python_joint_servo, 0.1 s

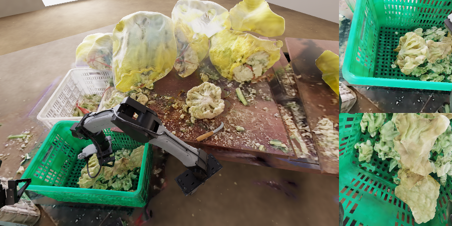R joints 42 139 106 -63 -8 -39, 306 74 307, -17 2 -99, 97 -17 -17, 97. L joints 43 85 67 -60 40 70, 286 352 504, 56 -35 -75, -52 -85 1, 98. Camera -111 7 1042, 52 -35 -78, -55 -83 1
right.servo_j([0.732, 2.421, 1.846, -1.107, -0.131, -0.676])
right.gripper.move(0.097)
left.servo_j([0.758, 1.479, 1.174, -1.047, 0.697, 1.225])
left.gripper.move(0.098)

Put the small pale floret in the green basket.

right.servo_j([0.732, 2.417, 1.850, -1.110, -0.126, -0.677])
right.gripper.move(0.098)
